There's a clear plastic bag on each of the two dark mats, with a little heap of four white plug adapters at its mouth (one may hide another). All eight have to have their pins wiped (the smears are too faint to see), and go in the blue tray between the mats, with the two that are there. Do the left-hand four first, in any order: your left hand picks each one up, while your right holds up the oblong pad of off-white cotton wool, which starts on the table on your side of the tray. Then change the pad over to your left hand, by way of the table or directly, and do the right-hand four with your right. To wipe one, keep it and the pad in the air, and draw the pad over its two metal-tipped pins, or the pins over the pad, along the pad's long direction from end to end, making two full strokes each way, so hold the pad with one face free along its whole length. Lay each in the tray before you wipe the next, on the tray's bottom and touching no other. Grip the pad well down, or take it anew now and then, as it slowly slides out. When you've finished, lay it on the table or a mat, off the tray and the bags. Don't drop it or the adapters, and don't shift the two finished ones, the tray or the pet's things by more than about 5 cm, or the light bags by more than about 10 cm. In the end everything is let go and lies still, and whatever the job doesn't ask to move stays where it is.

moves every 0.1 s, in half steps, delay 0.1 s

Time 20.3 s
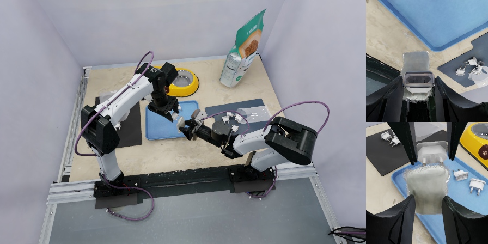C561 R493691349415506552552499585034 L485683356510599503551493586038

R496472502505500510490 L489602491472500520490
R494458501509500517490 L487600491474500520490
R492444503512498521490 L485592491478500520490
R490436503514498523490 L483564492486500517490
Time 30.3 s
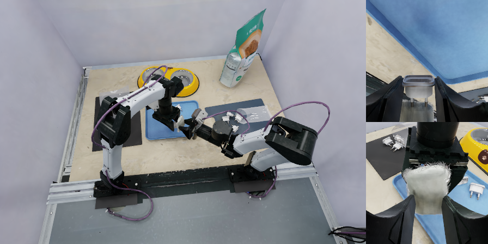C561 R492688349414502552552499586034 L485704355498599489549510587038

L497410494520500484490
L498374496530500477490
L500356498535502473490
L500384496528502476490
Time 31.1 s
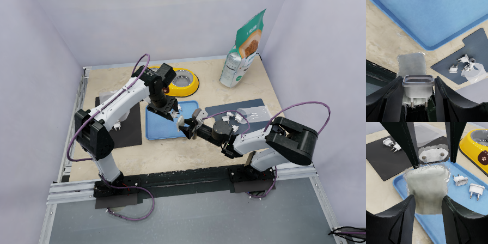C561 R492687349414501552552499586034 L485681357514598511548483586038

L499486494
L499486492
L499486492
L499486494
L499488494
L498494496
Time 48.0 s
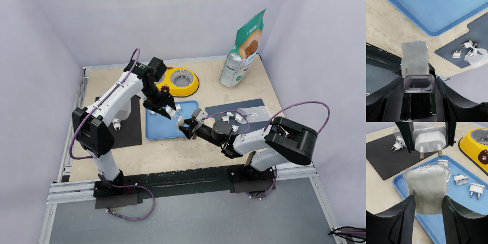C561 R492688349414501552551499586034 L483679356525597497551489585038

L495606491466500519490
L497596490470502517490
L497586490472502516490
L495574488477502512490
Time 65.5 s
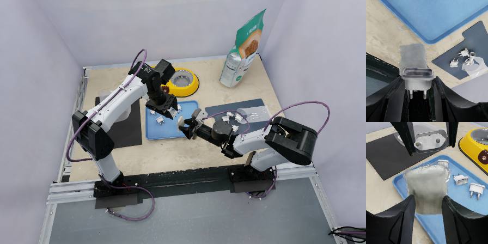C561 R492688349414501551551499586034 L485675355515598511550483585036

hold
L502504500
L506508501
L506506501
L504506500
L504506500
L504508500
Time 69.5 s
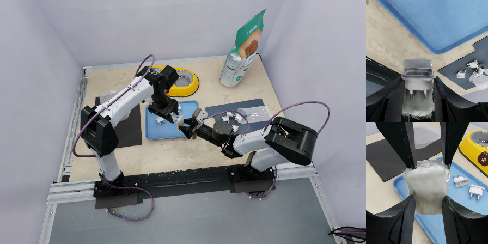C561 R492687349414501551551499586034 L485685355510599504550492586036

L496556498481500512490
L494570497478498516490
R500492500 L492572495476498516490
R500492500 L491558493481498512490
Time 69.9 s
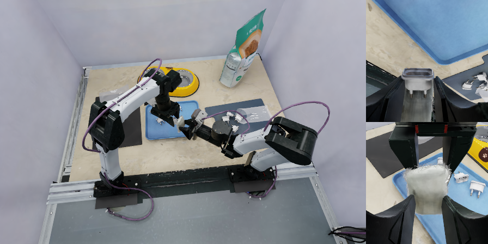C561 R492689349414503551551499586034 L486694355504600495551502586036

R500492500 L491554493481500512490
R500492500 L491540493485500511490
R500492500 L494508495494500503490
R500494500 L494484497500498498490
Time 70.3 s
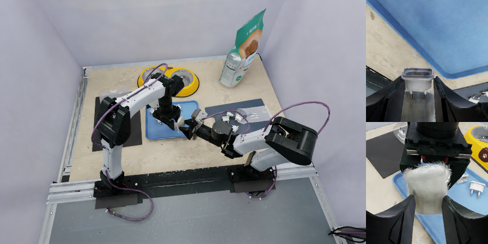C561 R492688349414503551551499586034 L485702355498599488550511586036

R498496500 L496436500513498489490
R500498500 L498398502524500482490
L500364502532500475490
R500506500 L500348502537500471490
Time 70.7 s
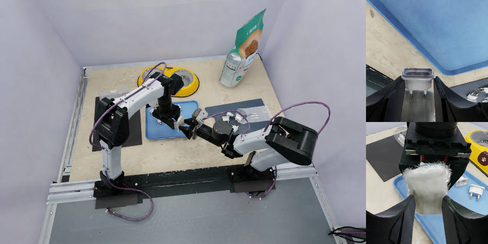C561 R492687349414500551551499586034 L485697355502600492551506586035

R500512500 L500372502532500475467
R500512500 L502398502524500480467
R500512500 L475444514521508492467
R500512500 L449474528524516498490
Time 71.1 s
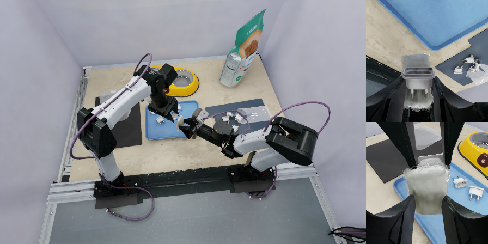C561 R492686349414499551551499586034 L485681355513599508550487585033

R500512500 L441488529522518502490
R500512500 L439506527530524507490
R500508500 L452516524535532511490
L458530516541538516490
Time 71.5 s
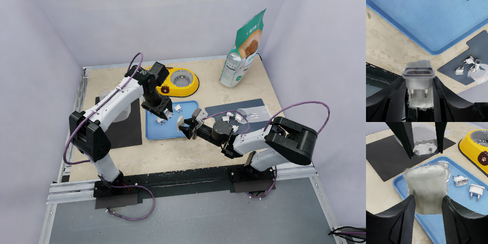C561 R492687349414501551551499586034 L478682357513598513556482581033

L464530519545540518490
L468528523549540518490
L472526526550540521490
L476526526550540523490
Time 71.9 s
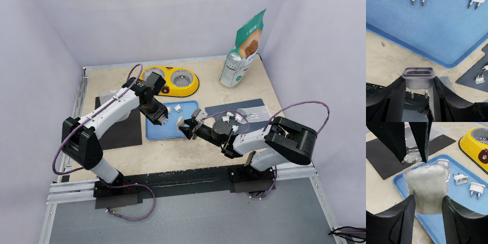C561 R492688349414502551551499586034 L472690355508597524571477566033

L475526528552538523490
L475526532552536525490
L473524532552536527490
L475520536552534529490
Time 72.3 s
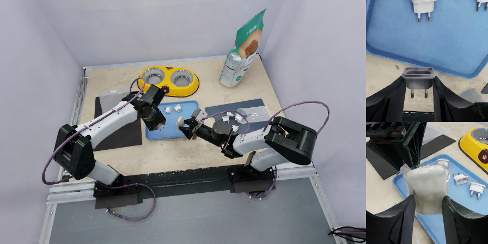C561 R492688349414502551551499586034 L468699354504592538585476548033

L477520536550534529490
L477524536547532530490
L477528536545532532490
L483530537535524531490
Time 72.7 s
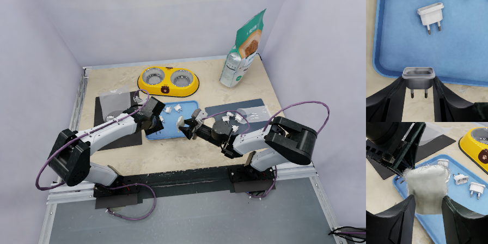C561 R492688349414502551551499586034 L463707354500586552594483528033

L491524537526518526490
L497516538518510520490
L495520532513506517490
L492520521509504515490
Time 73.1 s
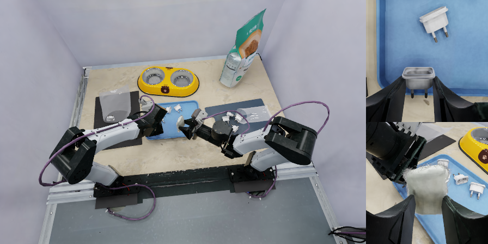C561 R492688349414502551551499586034 L462713355496581558598492518033

L494510520509504513490
L496508518507502511490
L496508518505500509490
L497510516503500508490
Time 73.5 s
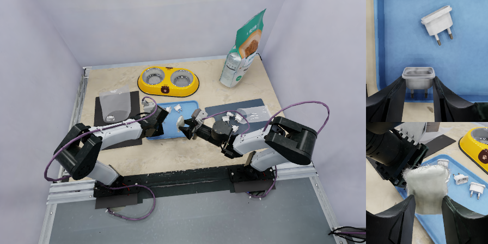C561 R492688349414502551551499586034 L461717356494581558599496516033

L497508516503500508490
L499504516503500508490
L498504518505500507490
L500498518505500507490
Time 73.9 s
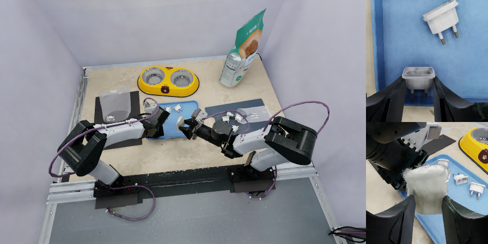C561 R492688349414502551551499586034 L461720355492583555599499515033

L502492520508500505490
L502492520508500505490
L500492520508500505490
L500492520508498503490
L502492520508498503490
L500492518508498503490
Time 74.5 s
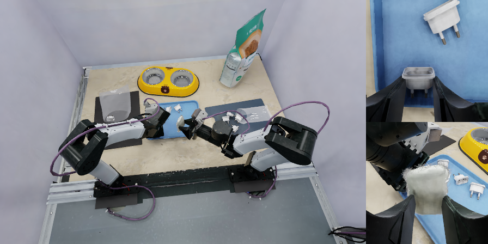C561 R492688349414502551551499586034 L461720356491583556599500515033

L501492514506500503490
L501492510
L501492506
L504492504
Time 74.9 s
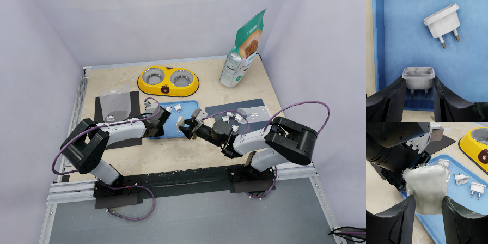C561 R492688349414502551551499586034 L460720357490581557599502515033

L502494504
L502496502
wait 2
L502498500500498498522
L502498500500498498522
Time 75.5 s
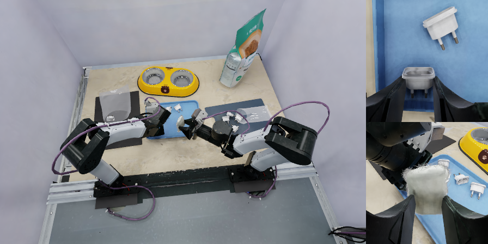C561 R492688349414502551551499586034 L461720358490581558599502515034

L502498500500500498522
hold
hold
hold
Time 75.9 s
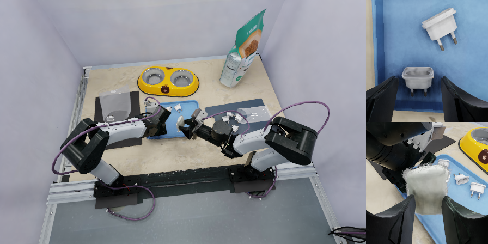C561 R492688349414502551551499586034 L461719358490581558599502515055

hold
L501474494507500493500
L503446490515502485500
L501428488522502480500
L498430480522504480500
L468460495512494519460
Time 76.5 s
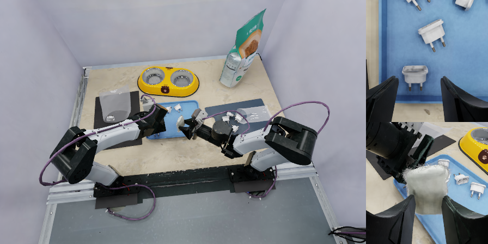C561 R492688349414502551551499586034 L462709359497575566599491515055

L438484515505482555460
L392508540521470576468
L354512555541468582495
L321510548555470575500
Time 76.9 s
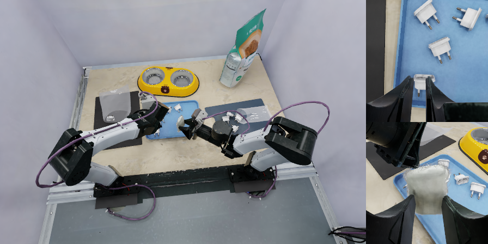C561 R492688349414502551551499586034 L456705363481566572598505521014

L311502549562474568500
L316484542561480554500
L330466537561486542500
L348474541547488532500
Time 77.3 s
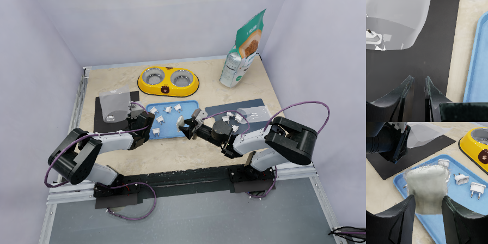C561 R492688349414502551551499586034 L429711366455541580589529535012

L352494539532486529500
L399494533522492522500
L455482530519504514500
L508468525518514506500
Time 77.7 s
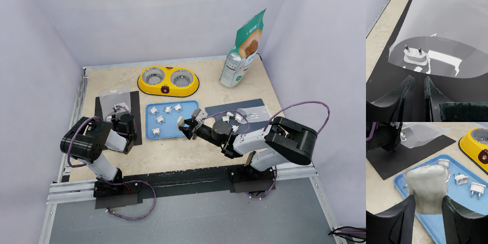C561 R492688349414502551551499586034 L406713370440526576579537549012

L517476514512514501500
L514494503504510500500
L512502499500508500500
L508504497500506500500
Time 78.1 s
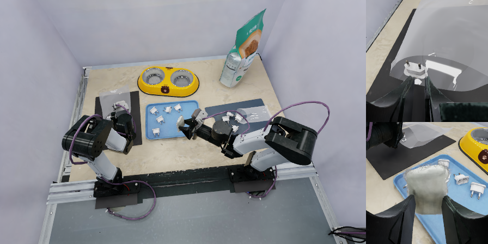C561 R492688349414502551551499586034 L407709373443520580580534549012

L504504496
L500504496
L500504498
hold
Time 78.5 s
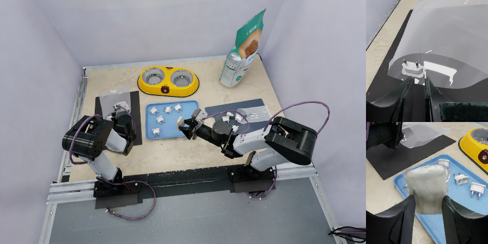C561 R492688349414502551551499586034 L408709372445519581581534547012

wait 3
L488508501496496502500
L478512504496492502500
L478512504496492502500
L477510512496490502500
L480502522500492500500
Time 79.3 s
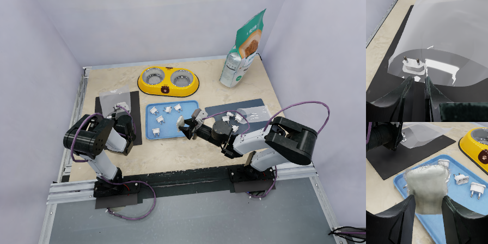C561 R492688349414502551551499586034 L407712372444521580581536547012

L484498525502492500500
L484500525502492500500
L486500523502494500500
L484496525502492500500
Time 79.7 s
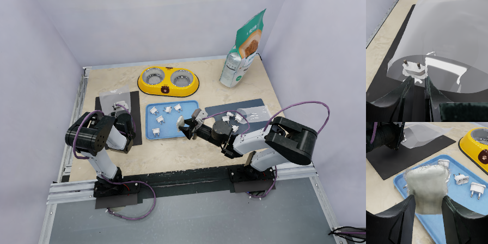C561 R492688349414502551551499586034 L405713374442522578579536549012

L484494521504494500500
L486494523504494500500
L484498521502494500500
L486496521502494500500
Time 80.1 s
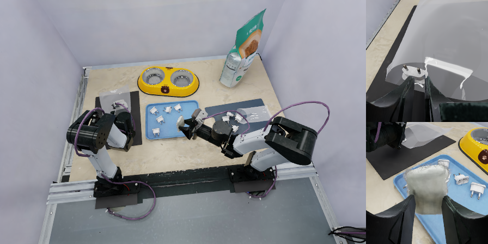C561 R492688349414502551551499586034 L404713375440521577578536550012

L488492519504494500500
L493494513
L493498511
L491496509
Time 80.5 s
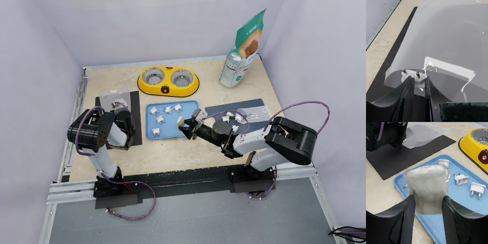C561 R492688349414502551551499586034 L403713376440521577578536551012

L491494511
L493494509
L493496505
L496500500
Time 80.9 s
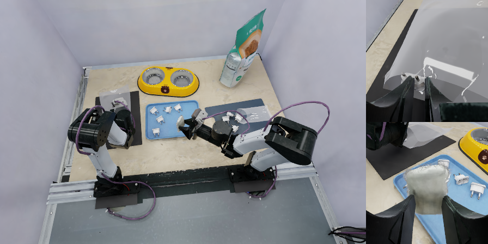C561 R492688349414502551551499586034 L403712378439520577578535552012

L496500498
L496500498
hold
hold
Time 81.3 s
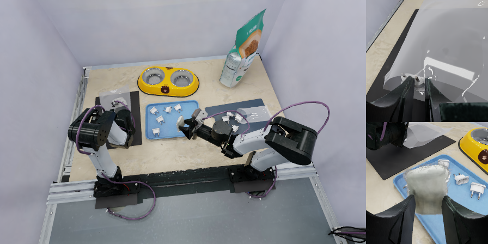C561 R492688349414502551551499586034 L402712378438520576577535553012

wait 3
L498500500
L496500502
L496500502500502498488
L500500502500502498488
L502500502498504498494
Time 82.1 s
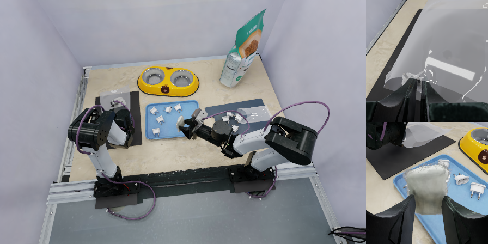C561 R492688349414502551551499586034 L401712378437520575576535554005

L506502503
L506502503
L506502503
L511494491500506500497
L516486479502508500497
L526482458502512498497
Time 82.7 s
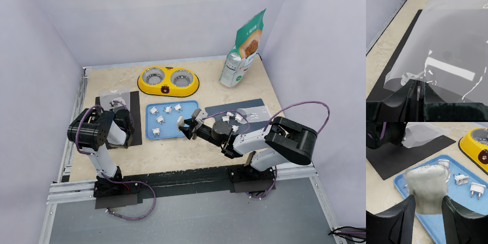C561 R492688349414502551551499586034 L401712378438520576577535554004

L530482438502514500497
L530486416475518508497
L521494401450518518497
L508504412421524527497
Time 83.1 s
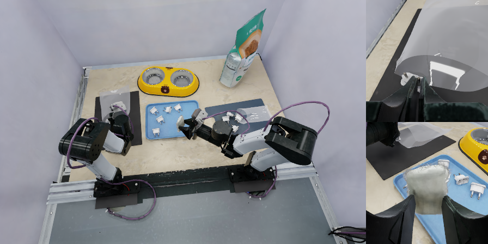C561 R492688349414502551551499586034 L404708371443520579580534549004

L497534419396530537497
L492570429373540545497
L492574435367550546497
L492566435372558543497
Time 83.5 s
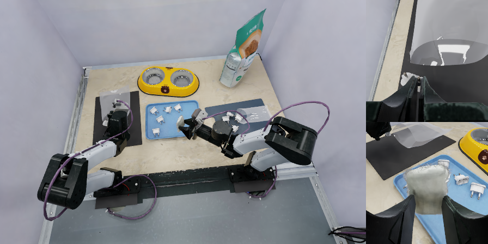C561 R492688349414502551551499586034 L406703363450540577579557521004

L495548441380566535497
L501536448389574528497
L500532452391580524497
L502534452396588519497
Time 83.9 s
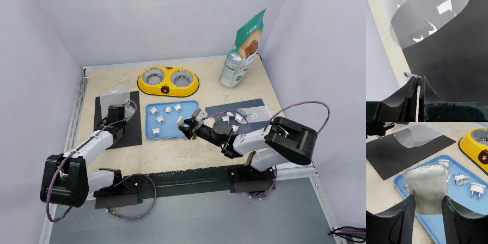C561 R492688349414502551551499586034 L404707358461569561567567467004

L506532452400594513497
L508546459415572504497
L511560467432550500497
L512564473448528499497
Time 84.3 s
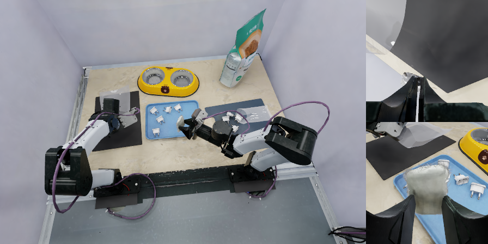C561 R492688349414502551551499586034 L403710354474588539543547423004

L508554477460516498497
L503532486476508500497
L503518494484506501497
L503512494488504501497
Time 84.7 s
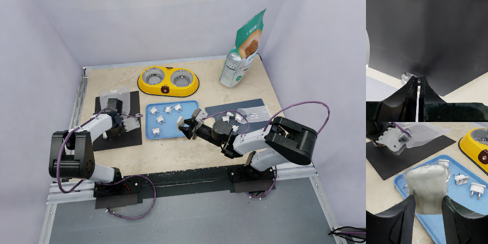C561 R492688349414502551551499586034 L404717352477594524537532412004

L503508494490502499497
L503506492492502499497
L501506492492502499497
L501506490492502501497
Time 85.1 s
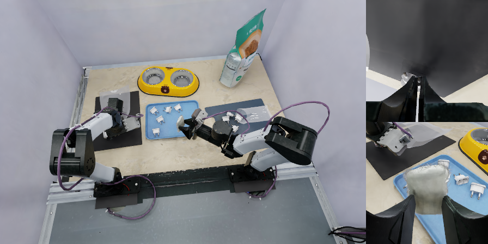C561 R492688349414502551551499586034 L404718352477595523536531412004

L501506490492502501497
L501506490492502501497
L501504494
hold
hold
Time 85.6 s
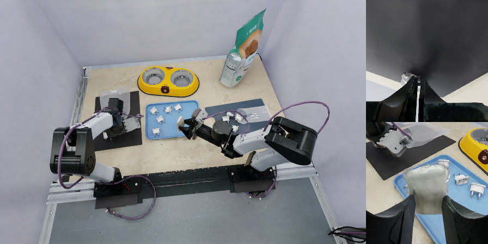C561 R492688349414502551551499586034 L404718351477595521536528411004

hold
hold
L500500500500500500514
L500500500500500500509
L500500500502500500508
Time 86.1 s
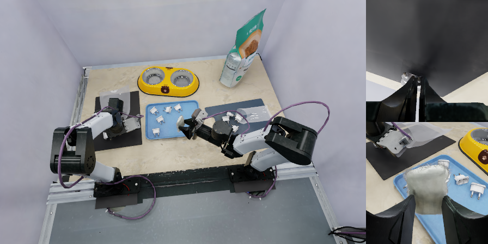C561 R492688349414502551551499586034 L404718351477595521535528411009

hold
hold
hold
hold
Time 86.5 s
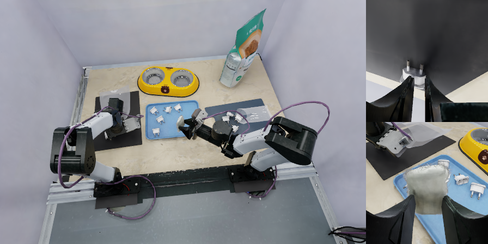C561 R492688349414502551551499586034 L404718351477595520535528411013

L500490498504500498500
L500480498510500499500
L500472498514500499540
L500470498516500499540
L478468496500506478540
L458466498486514455513
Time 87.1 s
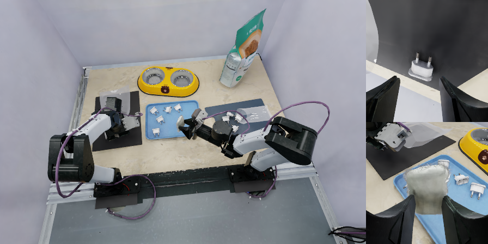C561 R492688349414502551551499586034 L404714352478593528535534413053

L448484499479518438508
L463504507482526430500
L504528496485530444500
L531528489487528461500
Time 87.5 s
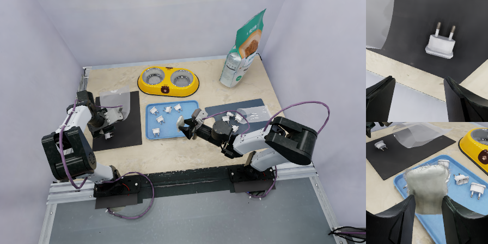C561 R492688349414502551551499586034 L391709354496597524543523413064

L539508495498520476500
L528496501501512486500
L520496504503506490500
L516496503503504492500
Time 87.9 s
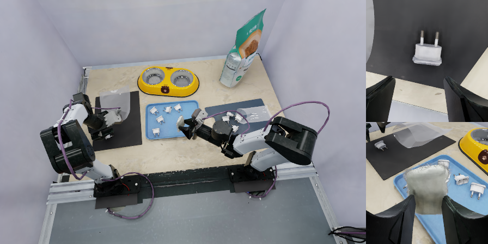C561 R492688349414502551551499586034 L394713352512598518537512408064

L512496503503502494500
L508496503
L504496502
L502496502
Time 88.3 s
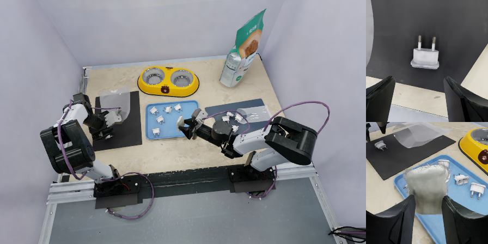C561 R492688349414502551551499586034 L395713352515597518536511407064

L500496502
L500496502
L498496502
hold
hold
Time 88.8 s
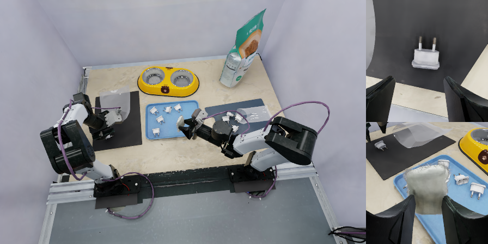C561 R492688349414502551551499586034 L396713352515597519536512407064

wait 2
L504518498492504497500
L508536499484506495500
L509546495481506492500
L509554489479506492500
L507544485482504494500
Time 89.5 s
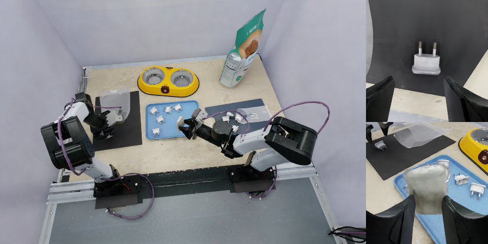C561 R492688349414502551551499586034 L396716353518598514535507407064

L505532488488504495500
L503522492490502497500
L503518492492502497500
L503516494494502497500
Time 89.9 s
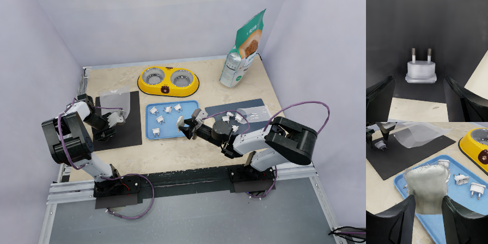C561 R492688349414502551551499586034 L397719352519598509534502406064

L503514494
L503514494
L501512494
L500508496
